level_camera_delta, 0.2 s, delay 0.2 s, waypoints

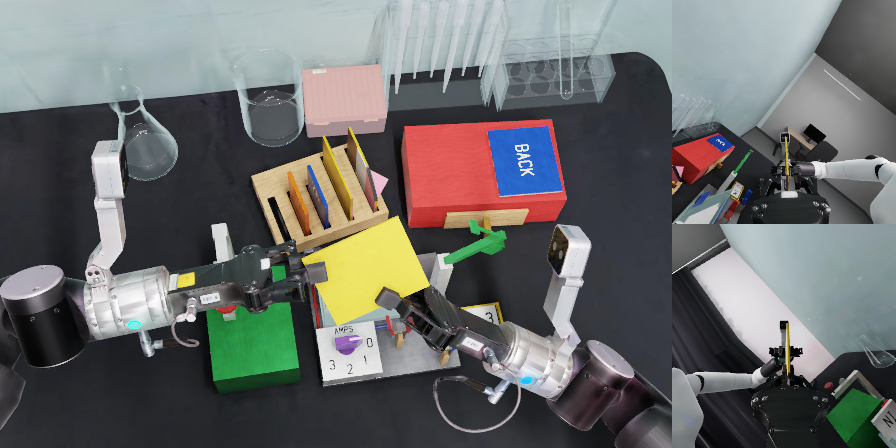R 52 798 292, -86 -45 24, -11 63 77, 4. L -24 763 309, 98 -5 19, 12 -63 -77, 22. Camera 1084, 0 91 42, 100 0 0

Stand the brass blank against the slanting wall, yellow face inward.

R500500500500500500496 L503500500500500500478
